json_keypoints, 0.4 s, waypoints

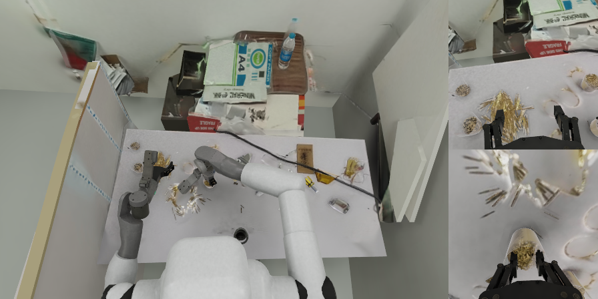R 429 29 55, 0 1 -100, 80 60 0, 26. L 469 215 198, 80 -14 -59, -16 -99 1, 72. Camera 74 -16 1253, 39 -2 -92, -4 -100 1
{"right": {"points": [429.3, 28.3, 175.0, 410.7, 15.8, 54.9, 447.4, 42.9, 55.1]}, "left": {"points": [373.4, 231.6, 269.0, 461.4, 169.5, 198.7, 476.6, 260.6, 197.9]}}

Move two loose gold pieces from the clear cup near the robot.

{"right": {"points": [428.7, 27.9, 170.3, 416.1, 19.5, 50.3, 439.6, 37.1, 50.2]}}
